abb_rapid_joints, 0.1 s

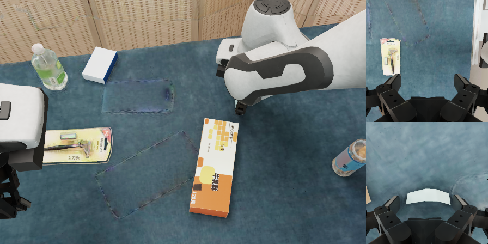R joints -12 39 19 -110 -20 144 -92, 606 -168 13, -3 1 -100, 92 -38 -3, 85. L joints 1 -41 1 -153 0 112 46, 329 258 324, 1 -1 -100, -100 -1 -1, 85. Camera 153 40 801, 45 -4 -89, -9 -100 0
T_ROB_R: MoveAbsJ [-11.6,39.3,19.1,-110.0,-19.7,144.4,-92.5], vmax, fine, tool0;
T_ROB_R: g_MoveTo 85.0;
T_ROB_L: MoveAbsJ [0.9,-41.4,0.7,-152.8,0.1,111.7,46.0], vmax, fine, tool0;
T_ROB_L: g_MoveTo 84.9;

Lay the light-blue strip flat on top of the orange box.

T_ROB_R: MoveAbsJ [-10.6,39.3,18.2,-110.2,-20.5,146.3,-90.6], vmax, fine, tool0;
T_ROB_R: g_MoveTo 84.9;
